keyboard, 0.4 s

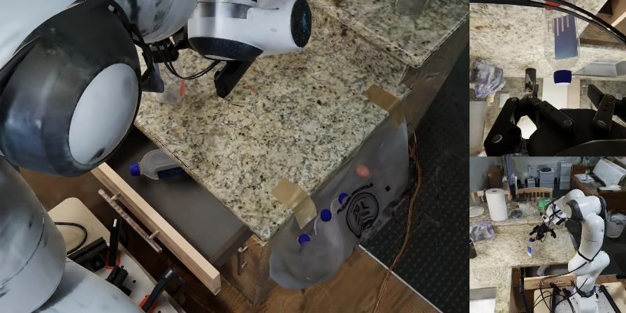R -145 664 661, -70 53 47, -56 0 -83, 85. Camera 854, 0 86 50, 100 0 0

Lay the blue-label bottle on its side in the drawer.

> d1 f12 x59
